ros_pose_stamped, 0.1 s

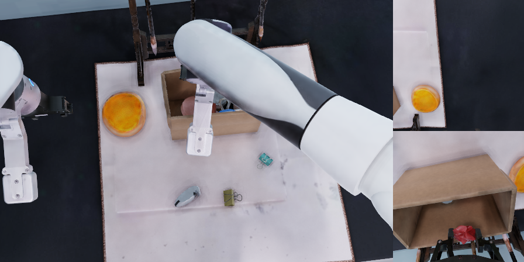R 589 17 154, 31 1 -95, 12 99 5, 35. L 513 297 198, 22 0 -97, -5 100 -1, 44. Camera 170 48 999, 35 -1 -94, -4 -100 0
right_pose: {position: {x: 0.5887, y: 0.0167, z: 0.1540}, orientation: {x: 0.065, y: 0.986, z: 0.015, w: 0.156}}
right_gripper: {position: 0.0346}
left_pose: {position: {x: 0.5132, y: 0.2970, z: 0.1981}, orientation: {x: -0.027, y: 0.993, z: -0.001, w: 0.113}}
left_gripper: {position: 0.0439}

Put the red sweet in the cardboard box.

right_pose: {position: {x: 0.5889, y: 0.0215, z: 0.1172}, orientation: {x: 0.069, y: 0.985, z: 0.015, w: 0.160}}
right_gripper: {position: 0.0000}
left_pose: {position: {x: 0.5132, y: 0.2972, z: 0.1981}, orientation: {x: -0.027, y: 0.993, z: -0.001, w: 0.113}}
left_gripper: {position: 0.0437}
